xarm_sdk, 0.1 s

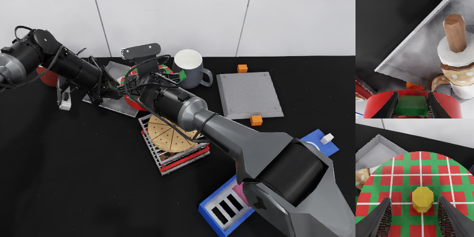R 482 49 109, 74 22 -64, 29 -96 0, 43. L 472 132 73, 16 -55 -82, 96 28 0, 26. Camera 16 -37 628, 56 0 -83, 1 -100 0
right.set_servo_cartesian([481.9, 48.5, 108.5, 179.7, -50.3, 17.3])
right.set_gripper_position(364)
left.set_servo_cartesian([471.8, 132.0, 72.6, -179.8, 35.1, 106.2])
left.set_gripper_position(219)

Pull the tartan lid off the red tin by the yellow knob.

right.set_servo_cartesian([495.2, 47.5, 98.4, 179.7, -50.2, 16.7])
right.set_gripper_position(371)
left.set_gripper_position(0)
